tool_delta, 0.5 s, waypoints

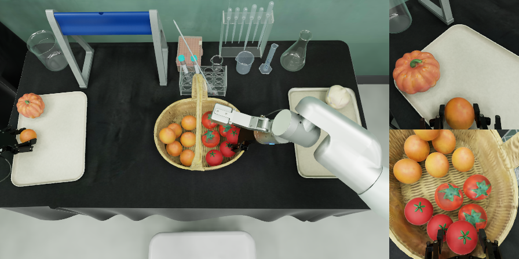R 105 778 275, -39 89 26, 29 -15 95, 58. L -541 825 292, 46 71 54, 76 0 -65, 47. Camera 857, -2 93 35, 100 2 0

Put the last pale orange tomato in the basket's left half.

R504508474498509507501 L573542463498501503456
